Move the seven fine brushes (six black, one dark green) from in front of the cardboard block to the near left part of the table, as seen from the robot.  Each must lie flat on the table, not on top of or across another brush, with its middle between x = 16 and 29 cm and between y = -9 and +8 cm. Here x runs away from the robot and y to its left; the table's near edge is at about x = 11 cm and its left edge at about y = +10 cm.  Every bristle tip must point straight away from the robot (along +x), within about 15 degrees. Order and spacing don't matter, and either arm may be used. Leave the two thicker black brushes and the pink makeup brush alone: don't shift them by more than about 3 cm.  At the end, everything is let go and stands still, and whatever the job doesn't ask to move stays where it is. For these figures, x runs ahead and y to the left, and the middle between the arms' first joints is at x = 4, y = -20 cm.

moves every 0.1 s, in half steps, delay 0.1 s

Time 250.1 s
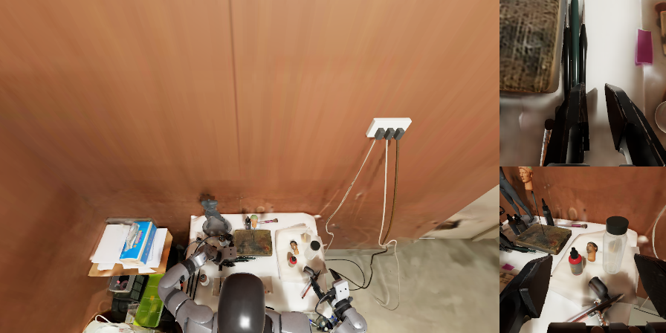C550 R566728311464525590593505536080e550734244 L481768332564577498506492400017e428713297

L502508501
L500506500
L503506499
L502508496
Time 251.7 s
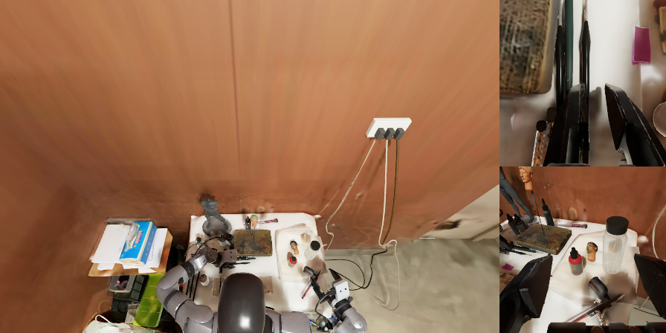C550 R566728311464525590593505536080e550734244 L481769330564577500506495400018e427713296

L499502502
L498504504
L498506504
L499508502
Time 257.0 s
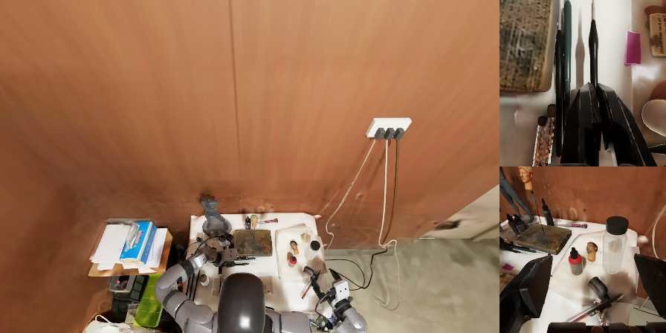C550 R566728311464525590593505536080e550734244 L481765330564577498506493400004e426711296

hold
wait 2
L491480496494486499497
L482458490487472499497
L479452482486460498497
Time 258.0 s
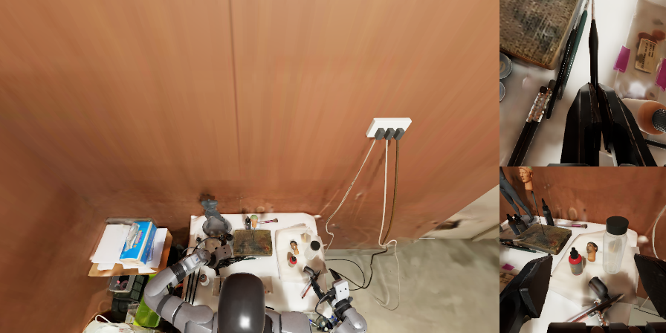C550 R566728311464525590593505536080e550734244 L476755328563576512536485408004e420703290

L485474468487454495497
L483480469490460493497
L484484471490466493497
L483490473492470492497
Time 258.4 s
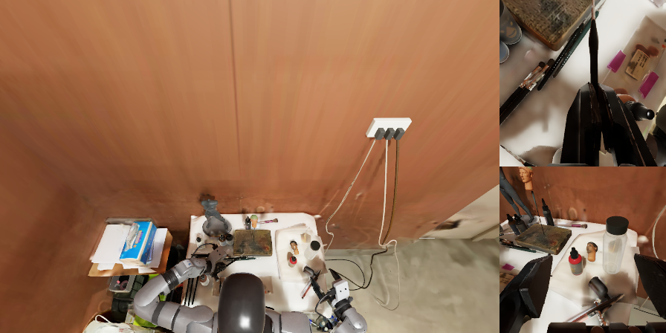C550 R566728311464525590593505536080e550734244 L472751324560576525559479422004e417697282

L483494473492472492497
L483498473494472493497
L482500471492474492497
L484504471492478494497
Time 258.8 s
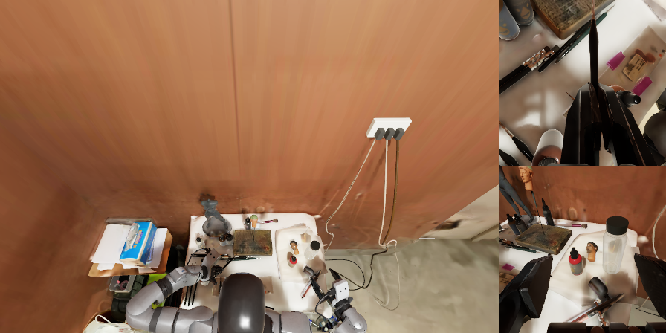C550 R566728311464525590593505536080e550734244 L468748320557575534572475435004e416690275

L487508470493478495497
L486512466493478495497
L483514462492476494497
L483512464492476494497
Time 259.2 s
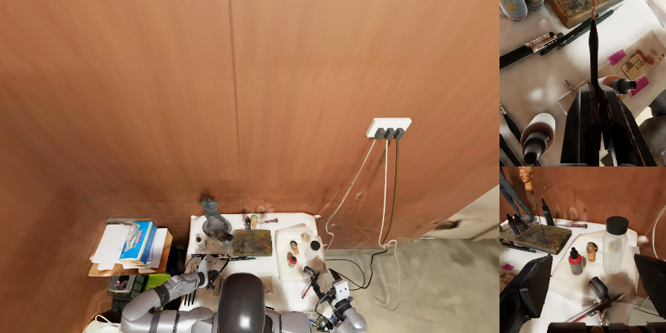C550 R566728311464525590593505536080e550734244 L465748317554574539578473444004e416686271

L488512471493484495497
L489514469493484495497
L489518465493482497497
L484522461493478497497
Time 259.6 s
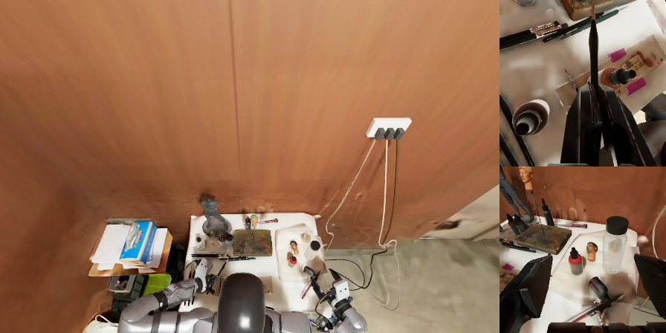C550 R566728311464525590593505536080e550734244 L463749313552573544583469453004e417682269

L485522459493478495497
L487518464493484497497
L491522466494484498497
L495528465494482498497
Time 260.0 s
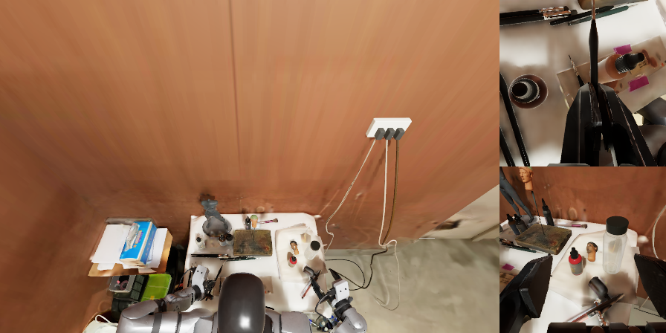C550 R566728311464525590593505536080e550734244 L461751309548572549587467463004e418681268

L497536462493480497497
L496534464493482495497
L495526470494488498497
L494530473495486502497
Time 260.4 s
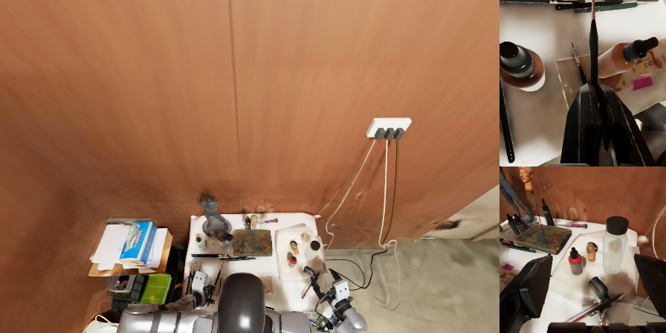C550 R566728311464525590593505536080e550734244 L460755306545571554589465472004e416686269

L498534473494484504497
L502538470493484501497
L498530475494488504497
L498528480494484508497
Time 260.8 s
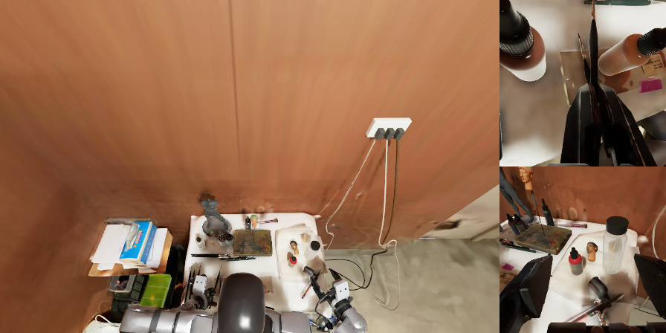C550 R566728311464525590593505536080e550734244 L460760304539571558592465480004e415692270

L502528481493482512497
L504530480493480512497
L502524481493484512497
L502522479493488510497
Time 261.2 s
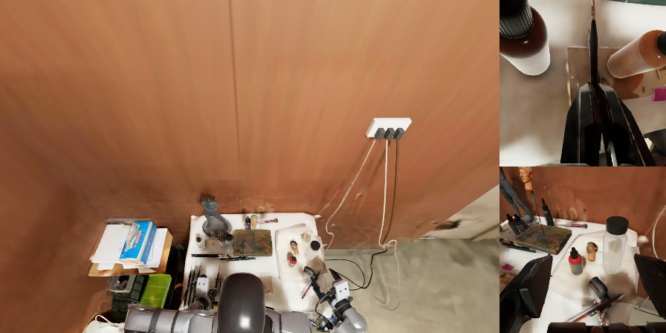C550 R566728311464525590593505536080e550734244 L461763305528573562595471491004e415700272

L500522480493492510497
L504522480494494508497
L503520482492494508497
L503518482493496506497
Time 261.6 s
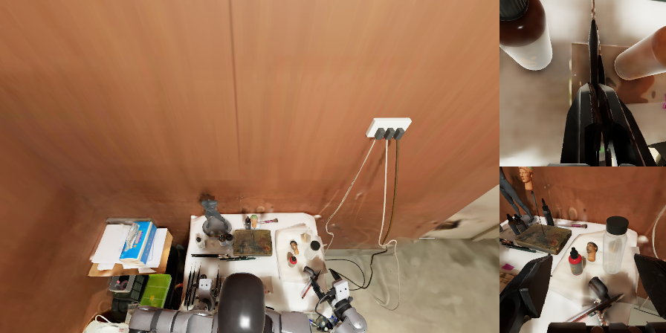C550 R566728311464525590593505536080e550734244 L461766305519575564597477498004e415706272

L502516481493498506497
L502516481495500502497
L504514480
L504514480494502499497
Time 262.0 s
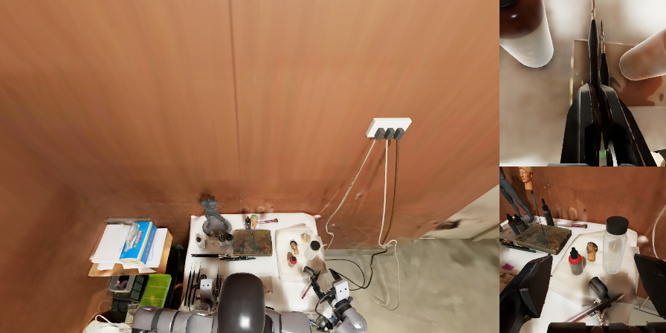C550 R566728311464525590593505536080e550734244 L461768305516575564598479500004e416709273

L506512481494502499497
L504514480494502499497
L502514479494502499497
L502516479494502499497
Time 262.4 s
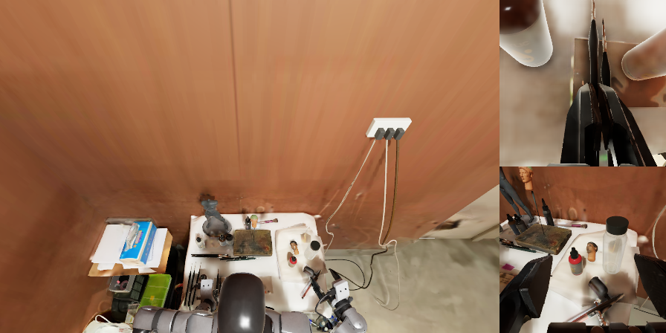C550 R566728311464525590593505536080e550734244 L461769305516575564598479500004e416710273

L505514478494502498497
L505514478493502497497
L505514478494502499497
L506514476492502499497
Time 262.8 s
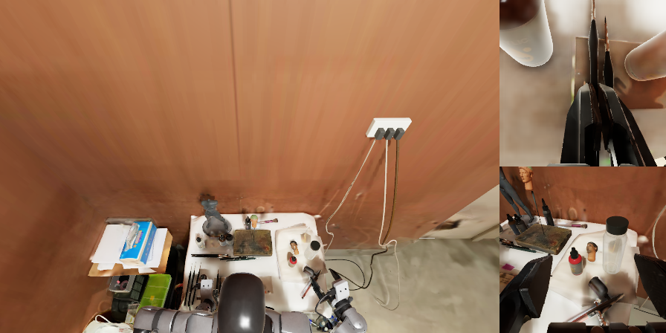C550 R566728311464525590593505536080e550734244 L461770305517575564598479500004e416711273

L504516476491502501497
L500518474491504501497
L500518474491504501514
L501518472490504502506
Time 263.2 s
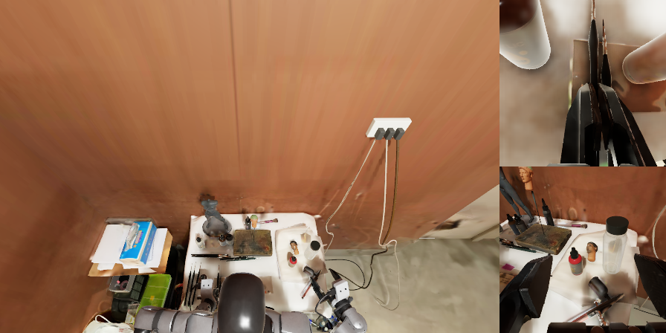C550 R566728311464525590593505536080e550734244 L462770306518574565597477500005e416711273

L500518470490504504500
L495518470490502504500
L497518471490504504500
L497518471490504504500
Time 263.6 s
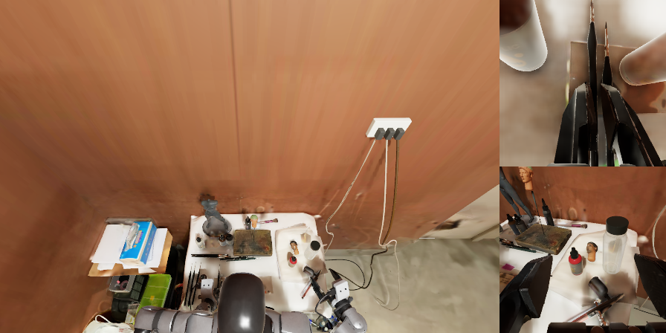C550 R566728311464525590593505536080e550734244 L462770307519573566597476499009e416712273

L498518469490504504500
L498518469490504504500
L498518469490504504500
L498518469488502503500
L498518469488502503500
L498518469488502503500
L498518469490502504500
L498518469490504504500
L498516469490504504500
L498518469488504503500
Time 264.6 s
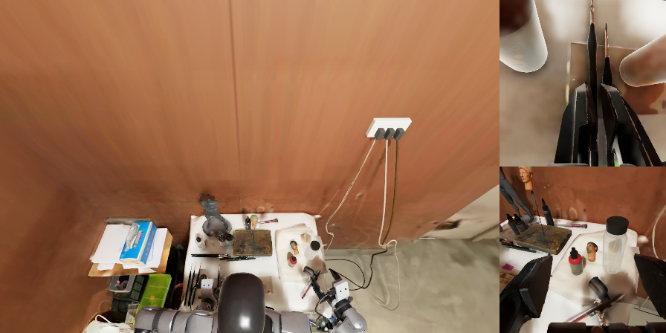C550 R566728311464525590593505536080e550734244 L462770307518573566597476499009e416712273

L498518469488504503500
L494502467488504503500
L492488468488504503500
L494480469488502503500
L504474476492502499500
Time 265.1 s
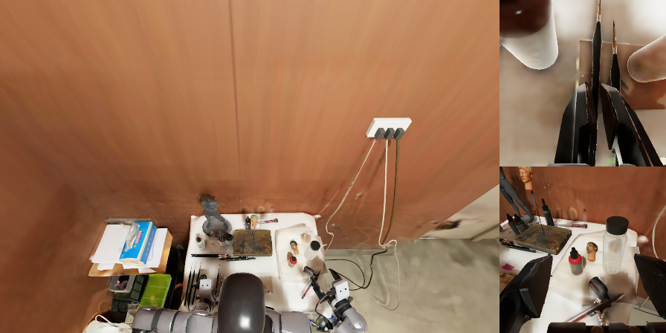C550 R566728311464525590593505536080e550734244 L460768306516575564598480499009e416708273

L506476470492514488500
L506476466492526477500
L511476463491538475509
L519478465490542478509
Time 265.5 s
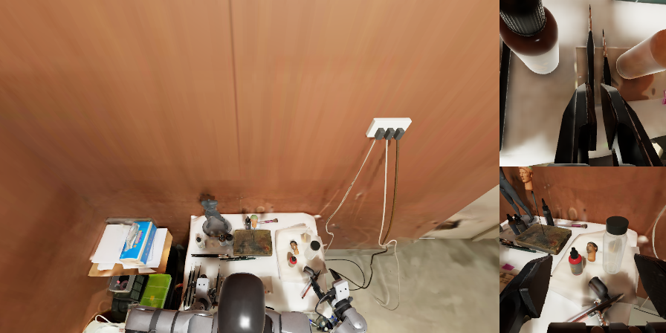C550 R566728311464525590593505536080e550734244 L459763305527573563596474489011e415699271

L520470474488544488506
L516462483486546496500
L513452499490546502500
L513454505491546505500
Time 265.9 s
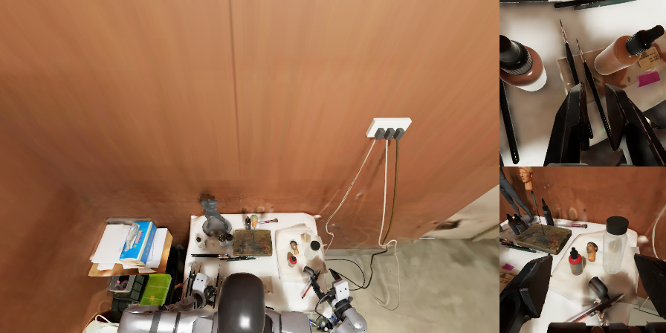C550 R566728311464525590593505536080e550734244 L461755306545572553588470464017e416686269

L513462514494544508500
L513468521495544511500
L506486522496536509500
L502498520496530509500
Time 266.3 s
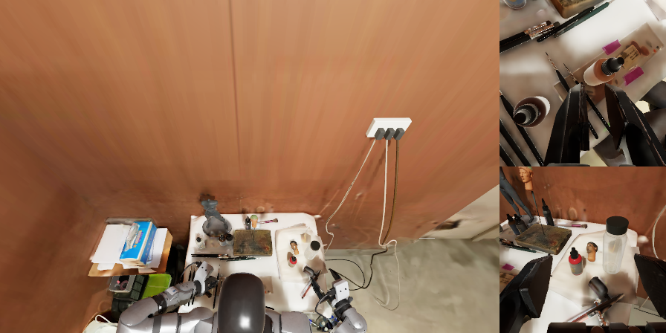C550 R566728311464525590593505536080e550734244 L465746312556573538575475439017e418681267

L500506522499526508500
L497508516499518508500
L497512516501518509500
L498516519501520509500
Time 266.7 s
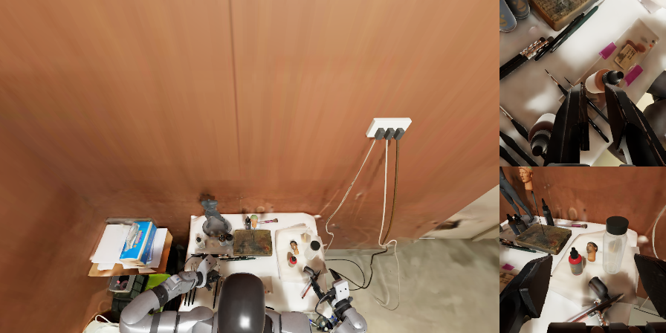C550 R566728311464525590593505536080e550734244 L466745315559574532567477430017e417685271

L502520525503524508500
L498520521503518508500
L500520520503518508500
L502520520503518508500
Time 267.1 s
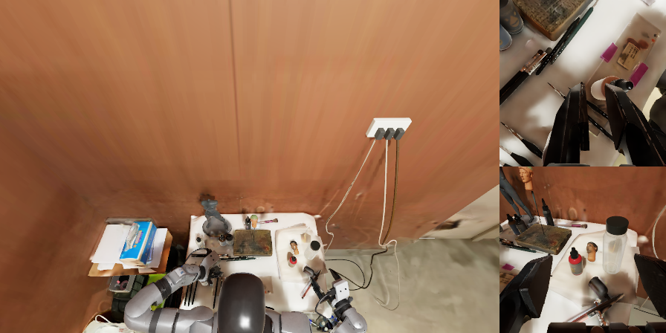C550 R566728311464525590593505536080e550734244 L468747319561575525557481420017e416691276

L508524521503520508500
L506526522503520508500
L501520513501512507500
L501520513503512508500
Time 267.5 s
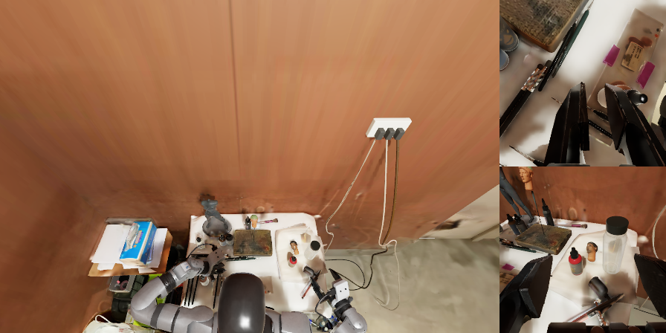C550 R566728311464525590593505536080e550734244 L472749323563575520547484413017e416696281

L503524512503514508500
L513526516504518506500
L510528517504518506500
L505524513502514505500
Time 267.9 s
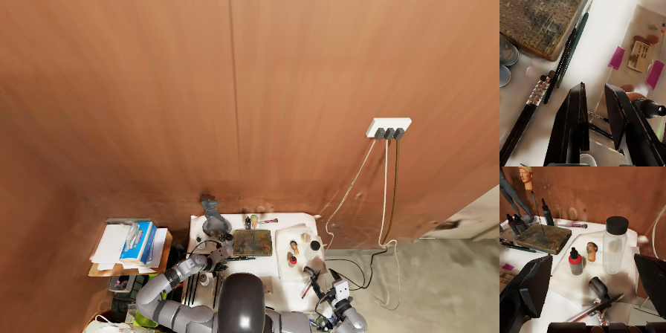C550 R566728311464525590593505536080e550734244 L474752326563576517539488409017e418700285

L505526513502514505500
L510526513504516506500
L515528515505520504500
L513528516505518504500
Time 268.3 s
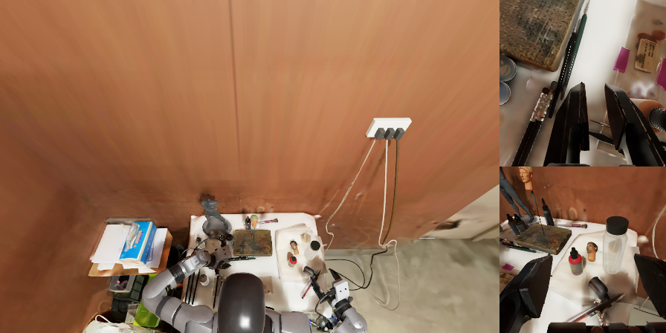C550 R566728311464525590593505536080e550734244 L477755328564576513530490405017e420704289

L506522511503512503500
L505520509505512504500
L507520509505512504500
L511522511505514504500
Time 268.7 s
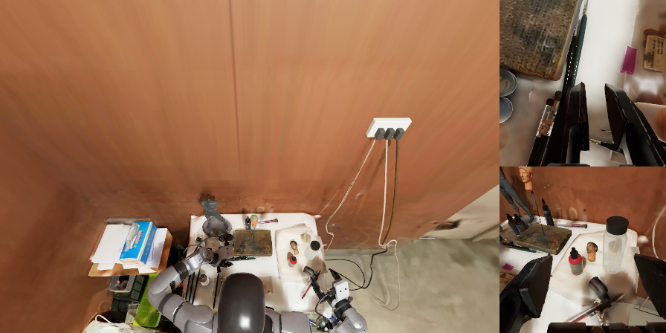C550 R566728311464525590593505536080e550734244 L479758330564576509522493403017e422707293

L509520510503512503500
L504516506503510503500
L504516506501508503500
L505516504502508501500
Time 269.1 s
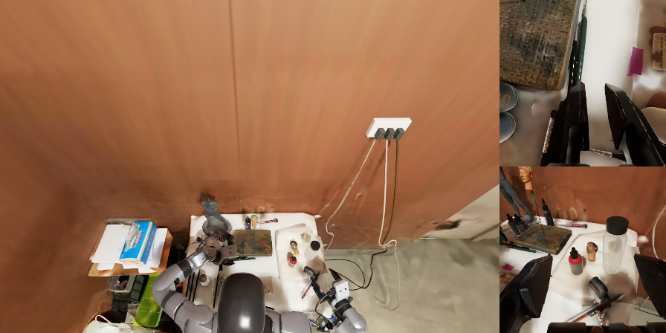C550 R566728311464525590593505536080e550734244 L481760332564577507516495401017e425709295

L507518505502508501500
L504516506504508502500
L503518503501506503500
L502512501
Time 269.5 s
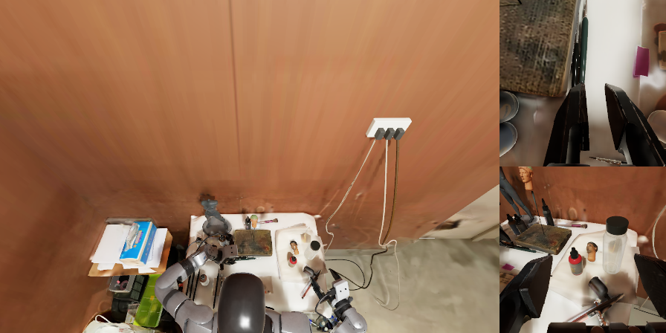C550 R566728311464525590593505536080e550734244 L483762333564576505512497401017e426710297

L502512501501504503500
L502512501
L502512501
L502512501501504503500
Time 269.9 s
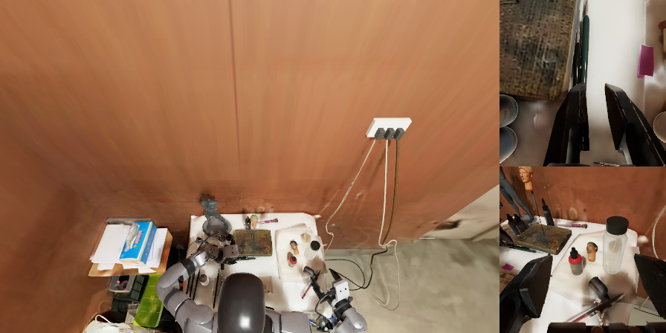C550 R566728311464525590593505536080e550734244 L483764334564577505511497401017e427711297

L502512501
L502514501
L500512500501504503500
L501510498
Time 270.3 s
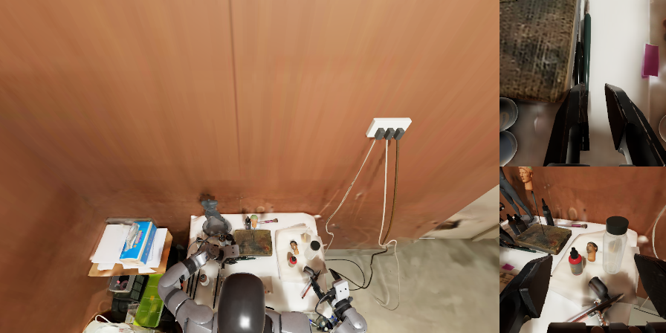C550 R566728311464525590593505536080e550734244 L484765335564577505510498401017e428712298

L501512498
L501512498
L499514497
L498514495
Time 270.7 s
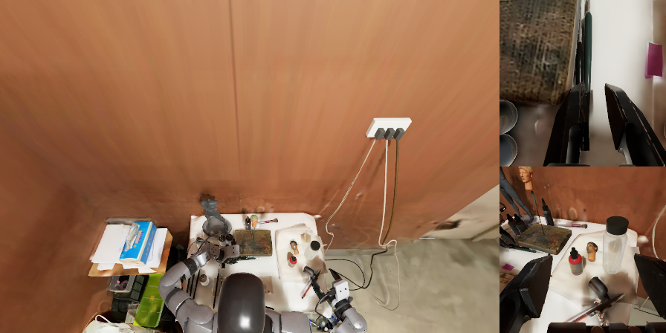C550 R566728311464525590593505536080e550734244 L484766335564577505509498400017e428712298

L501516494
L499514493
L499512493
L498510495
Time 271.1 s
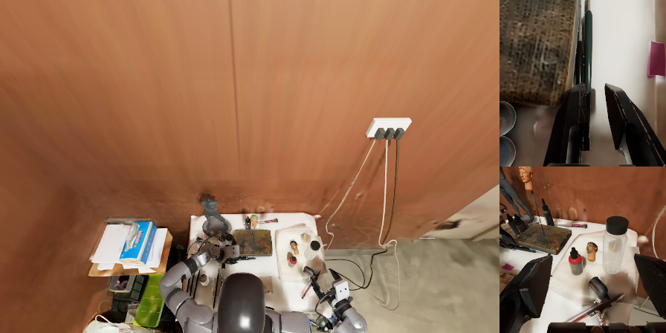C550 R566728311464525590593505536080e550734244 L484767335564577504509499400017e429713298

L498510495
L499510493
L499508493
L499508493
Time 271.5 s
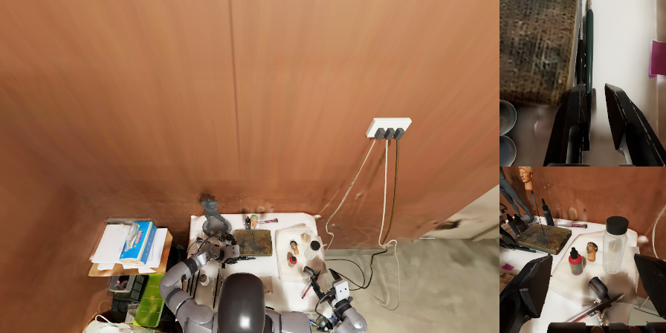C550 R566728311464525590593505536080e550734244 L484767335564577505509498400017e429713298

L499508491
L499508493
L499508493
L499508491
L499508493
L499508493
L499508493
L499508493
L499508493
L499508493
L499508493
L499508493
L499506493
L500504496
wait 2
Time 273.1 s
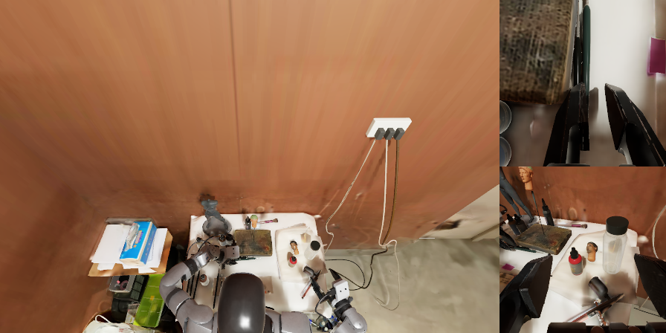C550 R566728311464525590593505536080e550734244 L484768334563577504508498400017e429713298

hold
L503504499
L503506499
L502508501
L499508502
L499508502
L498508499
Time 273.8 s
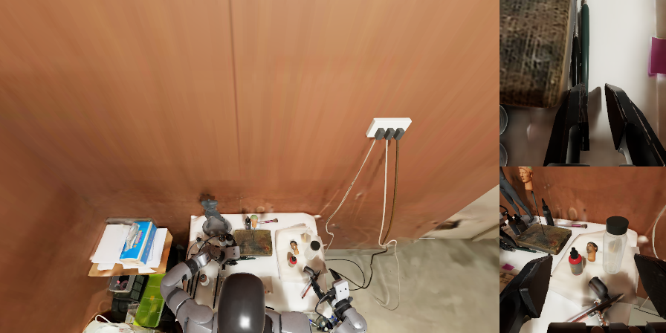C550 R566728311464525590593505536080e550734244 L484768334564577503508498400017e429714298

L499508497
L497510497
L499510493
L498510490
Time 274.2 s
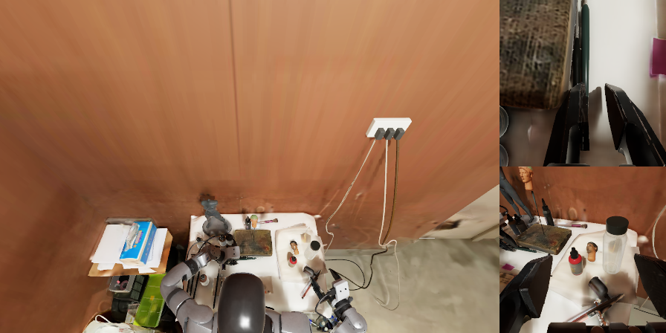C550 R566728311464525590593505536080e550734244 L484769334564577504508499400017e429714298

L497510486
L497510481
L496510479
L497510477
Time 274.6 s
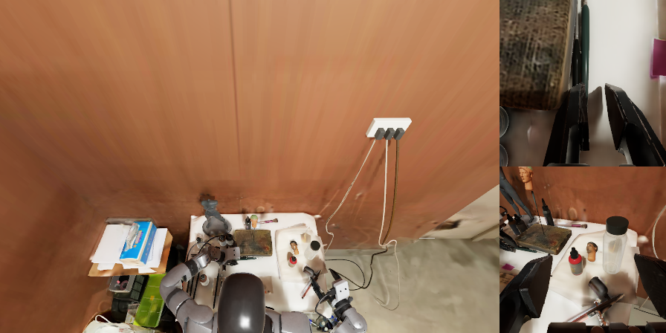C550 R566728311464525590593505536080e550734244 L485769334564576506508501400018e429714298

L495510481495500502500
L496506485495500502500
L494502489495500502500
L494500493495500502500
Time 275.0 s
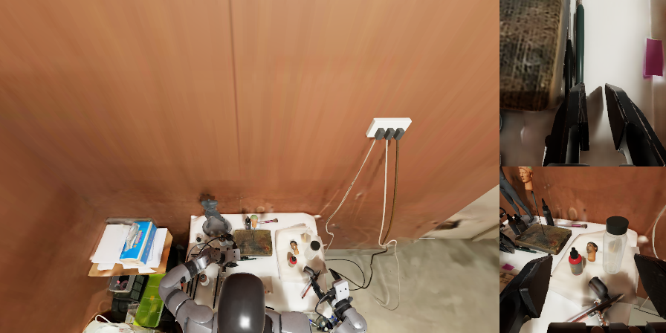C550 R566728311464525590593505536080e550734244 L485769332564577504507500400018e428714297

L496498500
L498498504
L499500508
L501502507
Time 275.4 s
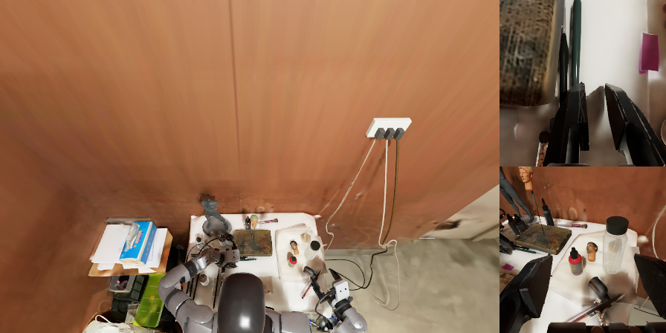C550 R566728311464525590593505536080e550734244 L484769331563578503507498400018e428714297

L502504505
L501504503
L500506500
L501506498
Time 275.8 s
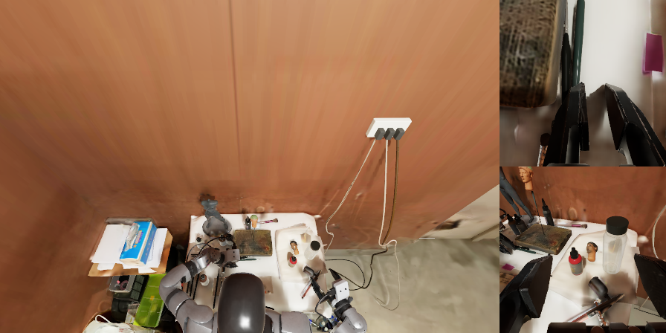C550 R566728311464525590593505536080e550734244 L484770332564577503507498400018e428714297

L499508497
L499510497
L499510497
L496508498
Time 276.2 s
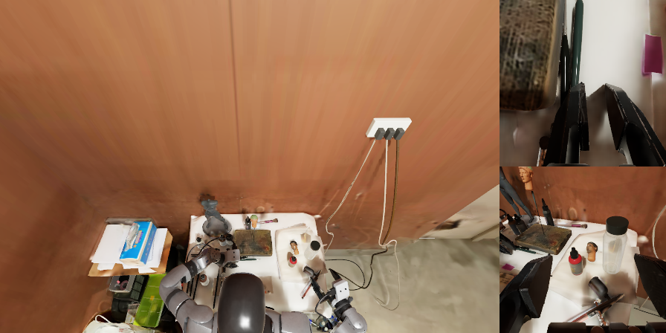C550 R566728311464525590593505536080e550734244 L485770332564576503507499400018e428714297

L495510496
L495508496
L495508496
L495510496
L495510496
L494508498
L495502496
L494494493
L498486495
L503480499501500503500
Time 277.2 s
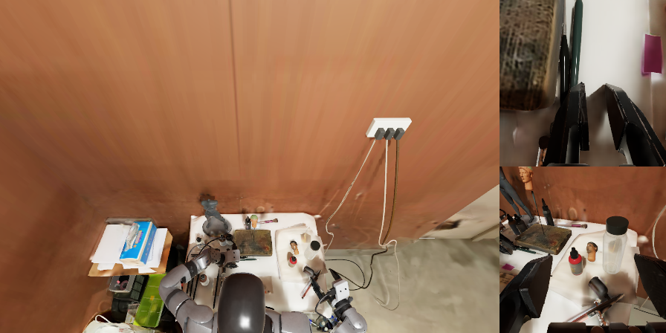C550 R566728311464525590593505536080e550734244 L484770331564577503507499400018e428714297

L514480504504500500500
L517484507507502499500
L516488509509502499500
L514490508507502499500
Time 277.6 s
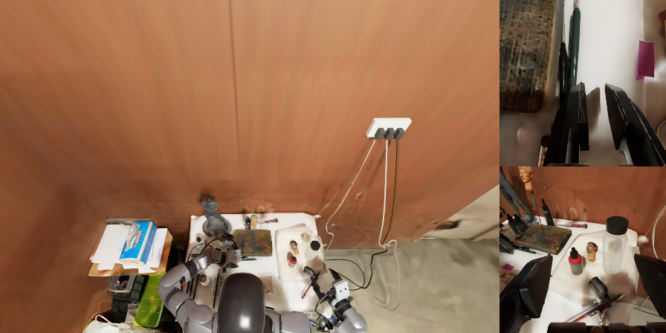C550 R566728311464525590593505536080e550734244 L486768331563577504506501400018e428713298

L514494508506502501500
L514496508508502501500
L514496508508502501500
L512498507508502501500
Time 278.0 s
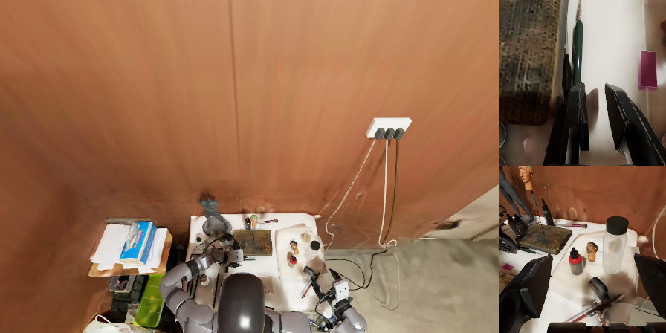C550 R566728311464525590593505536080e550734244 L488767332564577506505504400018e429713298

L512496507506502501500
L509496508506502501500
L508498508
L508498508506502501500
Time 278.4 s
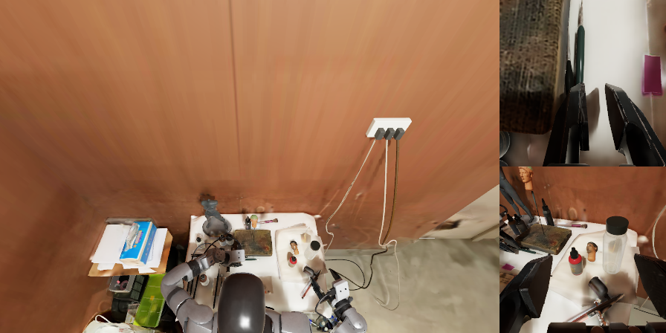C550 R566728311464525590593505536080e550734244 L490767332563577508504507400018e430714299

L509498508506502501500
L509498510506502501500
L509498508
L507500509506502501500
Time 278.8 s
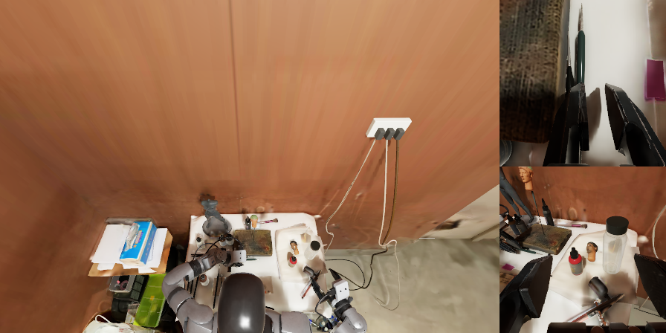C550 R566728311464525590593505536080e550734244 L491767333563577508503509400018e430714300

L507498509506502501500
L509498510506502501500
L509500508
L509500508506500501500
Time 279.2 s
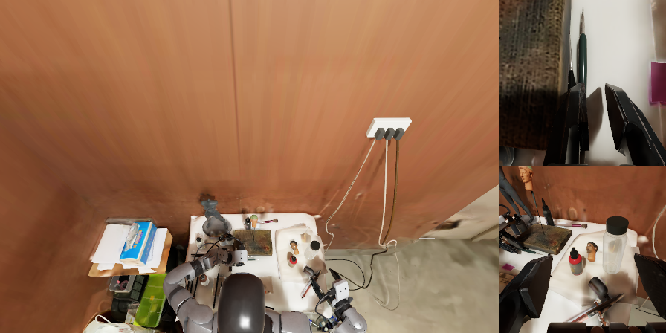C550 R566728311464525590593505536080e550734244 L492768333563577509502511401018e431715300

L505498509
L501498507
L501498503
L501496503
